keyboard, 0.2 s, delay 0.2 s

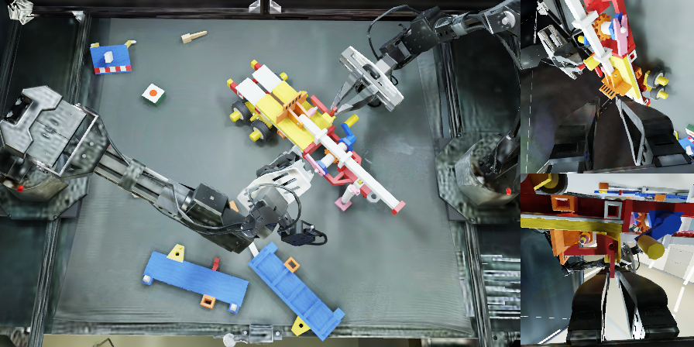R 155 855 462, -74 12 -67, 68 9 -73, 4. L 60 827 353, 41 47 79, -66 74 -10, 20. Camera 993, 0 93 35, 100 0 0

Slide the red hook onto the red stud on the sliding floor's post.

R> a2 s2 x4 L> x1
